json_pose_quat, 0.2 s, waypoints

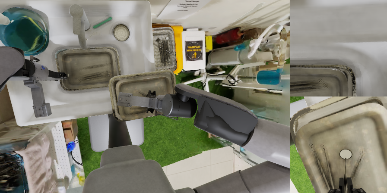R 267 -117 125, -13 10 -99, 96 -23 -15, 5. L 378 240 9, -18 -13 -98, -6 99 -12, 29. Camera 397 20 738, -17 -21 -96, -4 -97 22
{"right": {"position": [0.267, -0.117, 0.125], "rotation": [0.082, -0.784, -0.615, 0.021], "gripper": 0.005}, "left": {"position": [0.378, 0.240, 0.009], "rotation": [0.090, 0.023, -0.994, 0.063], "gripper": 0.029}}

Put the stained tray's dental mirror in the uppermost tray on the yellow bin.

{"right": {"position": [0.292, -0.118, 0.132], "rotation": [0.086, -0.782, -0.617, -0.013], "gripper": 0.000}, "left": {"gripper": 0.030}}
